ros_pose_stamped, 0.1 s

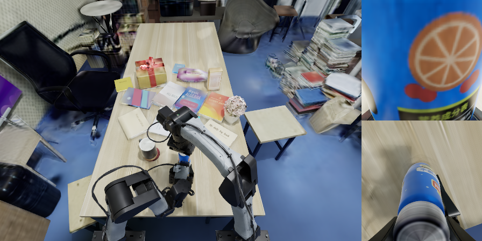R 303 -18 202, 14 -7 -99, -40 -92 1, 41. L 298 -18 66, 95 -19 -26, -19 -98 0, 61. Camera -83 -16 877, 63 1 -78, 0 -100 -2
right_pose: {position: {x: 0.3034, y: -0.0176, z: 0.2024}, orientation: {x: 0.976, y: -0.203, z: 0.074, w: 0.021}}
right_gripper: {position: 0.0413}
left_pose: {position: {x: 0.2982, y: -0.0178, z: 0.0657}, orientation: {x: 0.789, y: -0.076, z: 0.607, w: 0.060}}
left_gripper: {position: 0.0615}

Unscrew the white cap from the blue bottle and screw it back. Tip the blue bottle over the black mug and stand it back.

right_pose: {position: {x: 0.3032, y: -0.0189, z: 0.2024}, orientation: {x: 0.974, y: -0.212, z: 0.074, w: 0.022}}
right_gripper: {position: 0.0741}
left_pose: {position: {x: 0.3003, y: -0.0130, z: 0.0658}, orientation: {x: 0.787, y: -0.069, z: 0.611, w: 0.049}}
left_gripper: {position: 0.0982}
